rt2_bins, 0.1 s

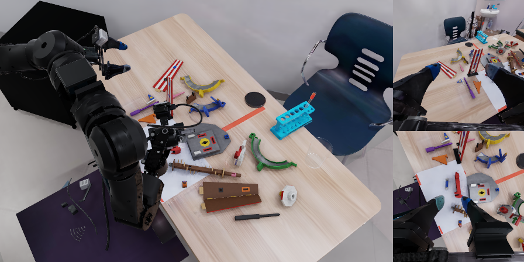R 200 12 142, 29 52 -80, 91 -40 7, 37. L 224 299 233, 90 -36 -25, -37 -93 0, 94. Camera -98 -572 1094, 33 47 -82, 83 -56 1

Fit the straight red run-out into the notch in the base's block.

0 133 131 122 121 134 134 156 129 132 128 128 128 129 0
